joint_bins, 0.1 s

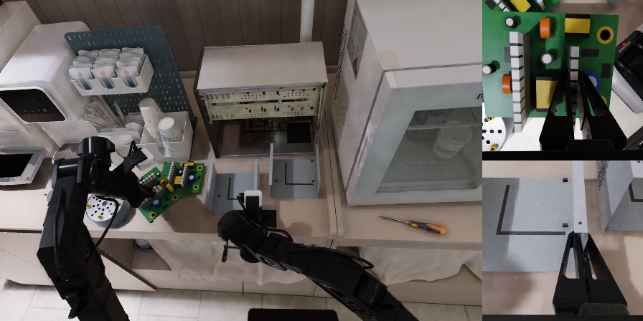R joints 58 141 -101 3 -52 35, 401 67 56, 90 -2 -43, -2 -100 0, 2. L joints 12 115 -113 71 -25 53, 379 334 165, 33 -33 -88, -71 -70 0, 6. Camera 0 6 845, 56 12 -82, 4 -99 -12

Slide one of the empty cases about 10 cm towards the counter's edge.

132 124 136 127 126 132 0 128 128 128 128 128 128 0
